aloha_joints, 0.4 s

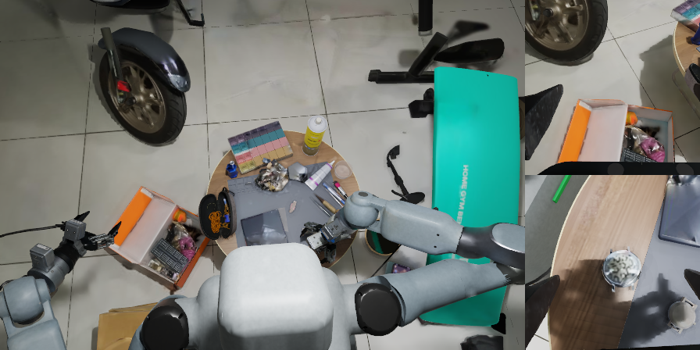R joints -147 -13 83 131 17 -13 -53, 182 -150 55, -22 42 -88, 89 45 0, 101. L joints 135 -52 -112 -122 -52 34 52, 298 457 264, 75 -31 -58, -37 -93 1, 101. Camera 27 14 1258, 34 -2 -94, -8 -100 0
[2.356, -0.900, -1.955, -2.122, -0.916, 0.596, 0.906, 1.00, -2.566, -0.229, 1.441, 2.285, 0.298, -0.220, -0.923, 1.00]

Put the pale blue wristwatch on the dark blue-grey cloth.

[2.356, -0.900, -1.955, -2.122, -0.916, 0.596, 0.906, 1.00, -2.581, -0.248, 1.440, 2.277, 0.294, -0.218, -0.908, 0.61]
